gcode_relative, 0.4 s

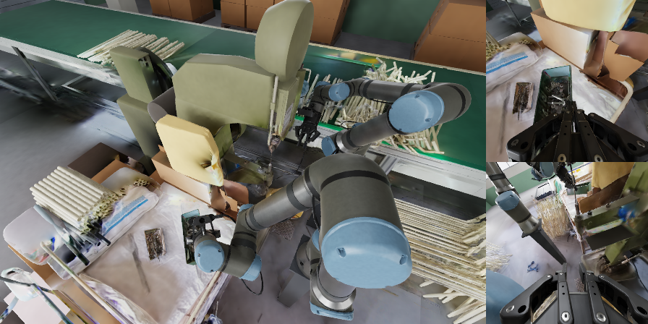R 247 -152 196, -2 73 -68, 94 -23 -27, 29. L 439 455 138, 49 -38 -79, -71 -70 -10, 4. Camera 123 682 984, 32 -57 -76, -87 -49 0

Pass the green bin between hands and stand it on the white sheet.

T1 G91 G1 X0.0 Y0.0 Z0.0 A0.0 B0.0 C0.0 S29.9
T2 G91 G1 X34.6 Y-13.6 Z-56.9 A-0.1 B0.0 C0.1 S0.3
